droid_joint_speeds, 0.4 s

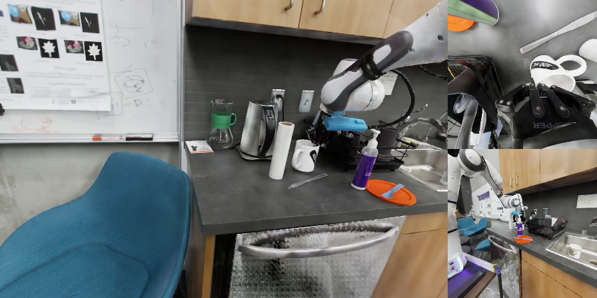R joints -24 14 3 -119 -3 149 8, 603 -231 91, 22 -10 -97, 44 90 1, 8. Camera 105 572 410, 75 -54 -38, -55 -83 8

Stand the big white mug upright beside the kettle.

[0.03, 0.00, -0.03, -0.01, 0.01, 0.01, -0.01, 1.00]
